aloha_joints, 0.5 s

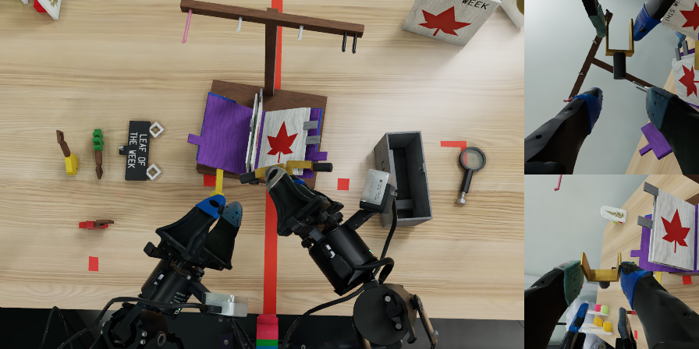R joints -25 12 -17 115 68 0 -18, 265 -10 224, 79 58 -20, 8 -41 -91, 27. L joints 24 -24 26 87 47 39 -30, 232 51 196, 80 -56 21, -6 -42 -90, 36. Camera 132 7 822, 22 0 -98, 1 -100 0
[0.412, -0.426, 0.449, 1.526, 0.821, 0.682, -0.516, 0.38, -0.445, 0.208, -0.301, 2.011, 1.192, -0.005, -0.321, 0.29]

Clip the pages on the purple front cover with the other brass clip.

[0.383, -0.388, 0.446, 1.537, 0.866, 0.639, -0.486, 0.38, -0.445, 0.208, -0.302, 2.011, 1.192, -0.006, -0.320, 0.00]
